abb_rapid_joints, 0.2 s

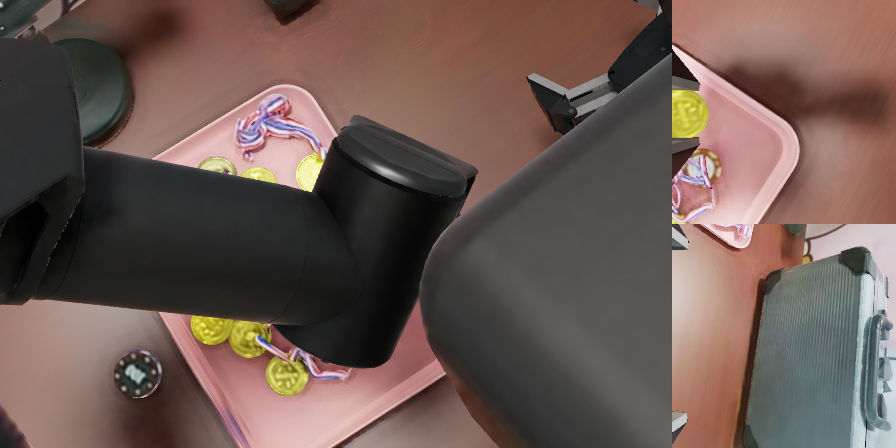R joints 57 -10 -3 -141 -7 28 4, 260 -224 148, 80 15 -58, 17 -99 -1, 107. L joints -84 3 -135 -120 21 50 -28, 202 0 62, -1 -1 -100, -47 88 0, 35. Camera 132 101 946, 14 -11 -98, -60 -80 0
T_ROB_R: MoveAbsJ [56.5,-10.1,-3.0,-140.9,-6.7,27.8,4.3], vmax, fine, tool0;
T_ROB_R: g_MoveTo 106.6;
T_ROB_L: MoveAbsJ [-84.3,2.8,-135.3,-119.7,20.8,50.3,-28.3], vmax, fine, tool0;
T_ROB_L: g_MoveTo 35.4;

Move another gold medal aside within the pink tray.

T_ROB_L: MoveAbsJ [-86.5,2.5,-138.4,-115.2,13.1,41.2,-32.8], vmax, fine, tool0;
T_ROB_L: g_MoveTo 24.8;
